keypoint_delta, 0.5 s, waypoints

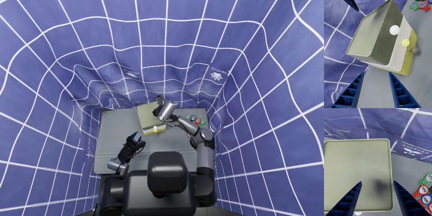R 5 1071 522, -15 87 47, 95 0 30, 61. L -157 1136 352, 35 39 85, 51 68 -52, 46. Camera 1351, 2 89 46, 100 -2 0

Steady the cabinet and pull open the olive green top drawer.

R475552519507509486497509486 L552520525508498493571476475
